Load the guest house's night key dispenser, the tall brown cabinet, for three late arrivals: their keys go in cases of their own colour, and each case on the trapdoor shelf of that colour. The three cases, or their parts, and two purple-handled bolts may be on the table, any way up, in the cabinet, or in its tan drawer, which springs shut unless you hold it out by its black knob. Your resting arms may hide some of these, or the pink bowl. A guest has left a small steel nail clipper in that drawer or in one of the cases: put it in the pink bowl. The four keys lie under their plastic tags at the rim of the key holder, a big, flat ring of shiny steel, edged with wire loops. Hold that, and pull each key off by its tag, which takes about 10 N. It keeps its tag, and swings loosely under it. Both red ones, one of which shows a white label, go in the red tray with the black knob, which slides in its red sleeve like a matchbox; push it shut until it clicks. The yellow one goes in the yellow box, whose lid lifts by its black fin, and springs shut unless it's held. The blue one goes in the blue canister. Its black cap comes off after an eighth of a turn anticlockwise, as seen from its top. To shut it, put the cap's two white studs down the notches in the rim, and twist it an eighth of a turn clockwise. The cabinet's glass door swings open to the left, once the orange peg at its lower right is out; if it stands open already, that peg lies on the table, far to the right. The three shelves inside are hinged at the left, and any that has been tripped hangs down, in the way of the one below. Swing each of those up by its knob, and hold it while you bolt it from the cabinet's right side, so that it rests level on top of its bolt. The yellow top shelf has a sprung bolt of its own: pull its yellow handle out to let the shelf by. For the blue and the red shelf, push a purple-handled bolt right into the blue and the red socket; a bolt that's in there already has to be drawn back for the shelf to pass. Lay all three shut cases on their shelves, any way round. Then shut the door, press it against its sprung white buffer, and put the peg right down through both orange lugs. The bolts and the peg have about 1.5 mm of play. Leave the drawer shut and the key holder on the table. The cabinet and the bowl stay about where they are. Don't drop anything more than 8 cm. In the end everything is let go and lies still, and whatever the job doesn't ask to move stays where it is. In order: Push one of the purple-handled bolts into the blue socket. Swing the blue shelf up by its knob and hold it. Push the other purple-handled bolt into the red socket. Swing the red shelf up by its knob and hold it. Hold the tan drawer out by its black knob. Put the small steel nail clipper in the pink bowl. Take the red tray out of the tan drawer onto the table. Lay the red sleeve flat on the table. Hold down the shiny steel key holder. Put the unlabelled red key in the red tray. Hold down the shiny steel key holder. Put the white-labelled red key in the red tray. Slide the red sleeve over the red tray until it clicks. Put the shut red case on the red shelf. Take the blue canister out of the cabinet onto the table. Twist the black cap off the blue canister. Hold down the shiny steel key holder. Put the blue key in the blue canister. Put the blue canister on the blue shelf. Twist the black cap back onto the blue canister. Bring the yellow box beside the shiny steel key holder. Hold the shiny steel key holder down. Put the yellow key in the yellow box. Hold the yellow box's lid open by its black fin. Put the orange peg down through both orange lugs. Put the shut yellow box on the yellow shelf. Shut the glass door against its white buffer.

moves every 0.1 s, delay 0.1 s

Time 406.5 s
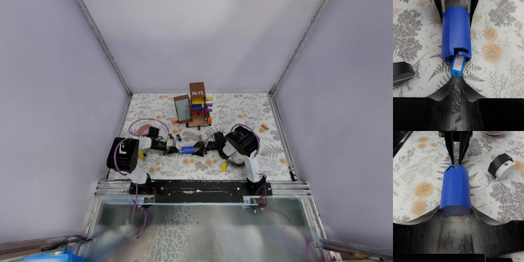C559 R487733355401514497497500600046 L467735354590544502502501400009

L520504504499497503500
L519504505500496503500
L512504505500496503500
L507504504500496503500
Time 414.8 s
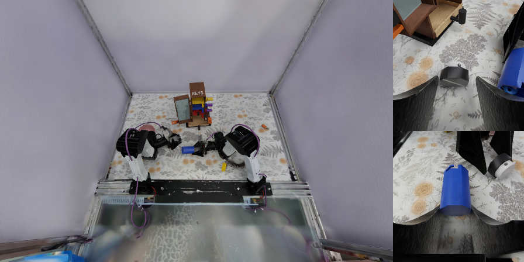C559 R487733355401514497497500600046 L466731377584517551552500415066

L501501505
L500501504
L500502503
L500502503
L501502503
L500502503
L500502503
L500502503
L501502503
L501502503
L500502502
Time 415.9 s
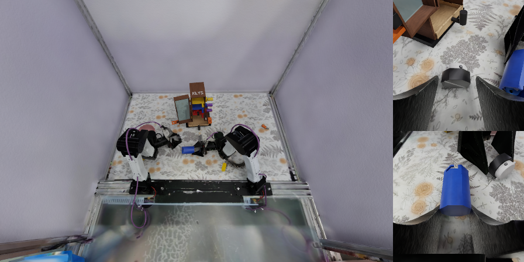C559 R487733355401514497497500600046 L466730378584517552552500415066

L500501502
L500501502
L500501502
L500502501
L500502502
L500502502
L500502501
L500501501
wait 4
R501491499 L501501501500500500460
R502483498 L501501501500500500460
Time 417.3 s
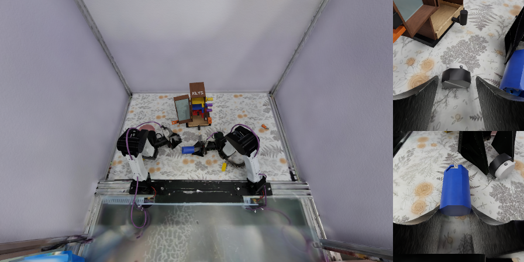C559 R487733355401514497497500600046 L466731378584517552552500415060

R504471495503499501490 L500501501500500500460
R507464492505498503490 L500501501500500500460
R509463491508496505490 L500501501500500500460
R510467490510496505490 L500501501500500500460
